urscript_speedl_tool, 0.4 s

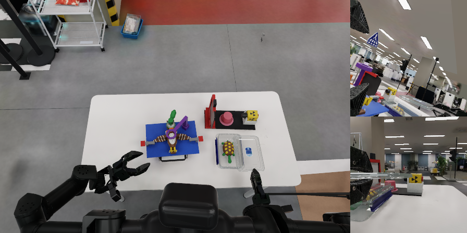R 396 1161 288, -7 11 99, 2 99 -11, 11. L -117 1051 327, 89 -17 42, 31 91 -27, 85. Camera 1280, 0 89 45, 100 -1 0

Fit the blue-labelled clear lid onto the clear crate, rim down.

speedl(in_tool([-0.093, -0.002, 0.045, -0.04, 0.03, 0.01]), a=5) # right
rq_move(255) # right
speedl(in_tool([0.000, 0.000, 0.000, 0.00, 0.00, 0.00]), a=5) # left
rq_move(28) # left
